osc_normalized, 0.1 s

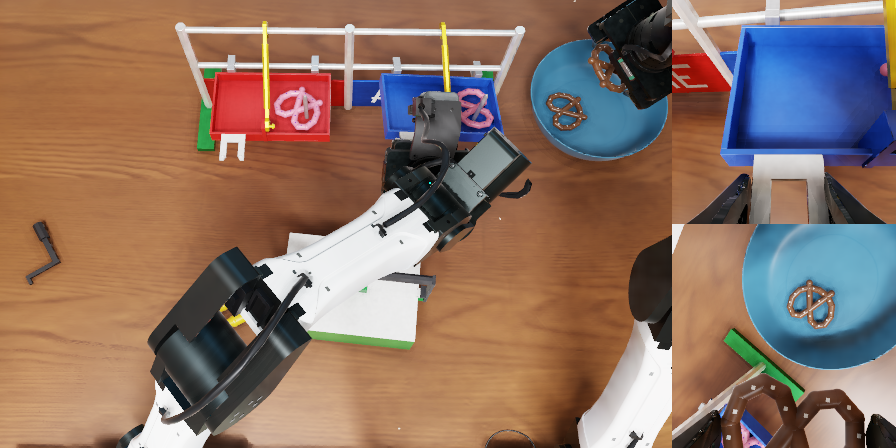R 480 -301 213, 35 2 -94, -78 -55 -30, 66. L 408 -60 133, 76 13 -63, 5 -99 -14, 32. Camera 28 32 901, 33 1 -94, 1 -100 -1

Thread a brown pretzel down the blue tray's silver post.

[0.000, 0.000, 0.000, 0.000, 0.000, 0.000, -0.40, 0.002, 0.019, 0.012, 0.001, 0.028, -0.038, 1.00]
